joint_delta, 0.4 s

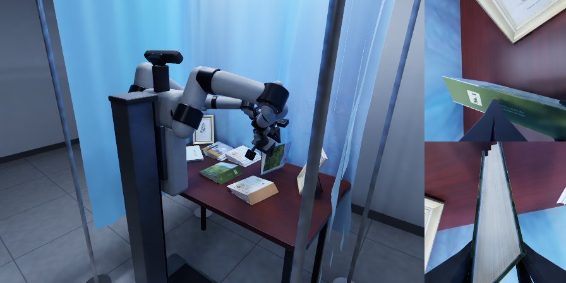R joints -59 74 -79 -122 -70 -3 -43, 435 -228 140, 59 -6 -81, 25 96 11, 34. L joints -58 -9 -63 -74 4 48 -35, 498 -248 190, 31 -48 -82, -92 5 -38, 0. Camera -636 -760 626, 72 60 -34, 64 -77 0

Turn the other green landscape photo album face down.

R554541527550529510716486 L478571509415535524495500
